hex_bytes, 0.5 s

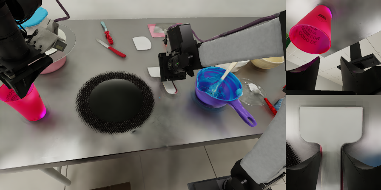R 133 473 459, -12 77 63, 98 0 18, 43. L -282 334 263, -8 100 5, 83 9 -55, 40. Camera 502, 6 79 61, 100 -8 0

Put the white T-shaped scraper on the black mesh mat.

7E080E8458188717BCBFD80D7FB94D7FC8037FF8CE
